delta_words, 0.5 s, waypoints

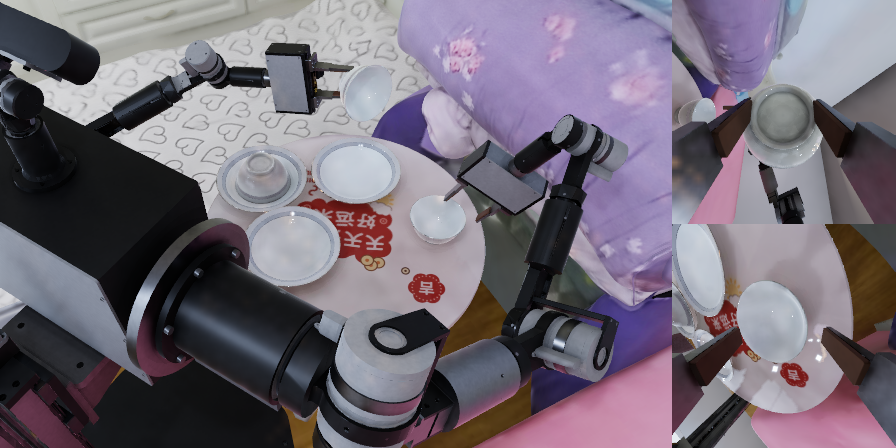R 267 953 815, -40 89 21, 84 45 -32, 74. L 28 799 1018, 96 -14 -25, -10 -98 16, 52. Camera 1059, 0 78 63, 100 0 0

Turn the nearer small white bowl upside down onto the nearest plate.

R right 21 down 7 near 19 tipnear 4 cw 3 tipright 3 open 1 L tipaway 0 close 41
